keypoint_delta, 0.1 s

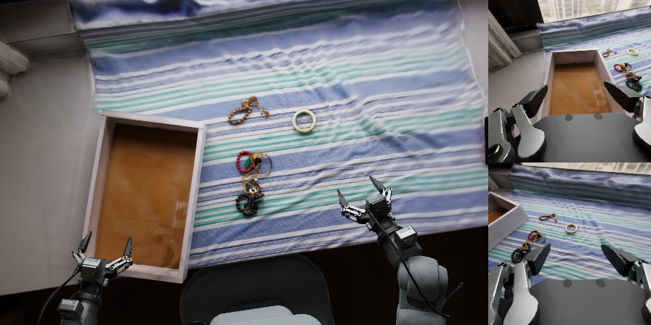R 287 1097 36, -30 64 71, 92 0 39, 94. L -351 1084 -94, 11 59 80, 99 -1 -13, 100. Camera 1328, 0 100 8, 100 0 0

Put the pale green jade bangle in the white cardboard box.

R477525556530518494491520472
